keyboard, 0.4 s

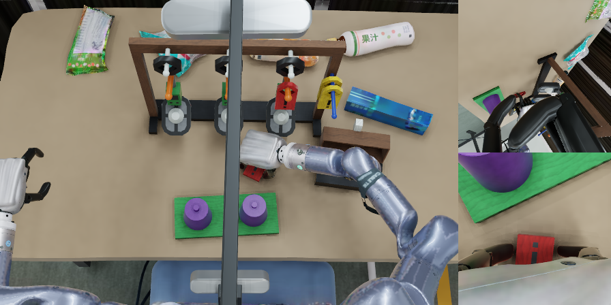R 60 1266 468, -10 97 -22, -93 -1 38, 51, tips -13 86 137, -25 124 153, -27 73 96, -43 81 86, -57 79 69. L -383 1102 407, 64 59 49, -15 -54 83, 53, tips 24 80 132, 44 122 147, 37 72 86, 53 78 76, 67 77 62. Camera 1278, 0 93 38, 100 0 0

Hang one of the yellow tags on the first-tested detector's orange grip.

R> d3 r28 w2 i1 l1 z6 L> z4
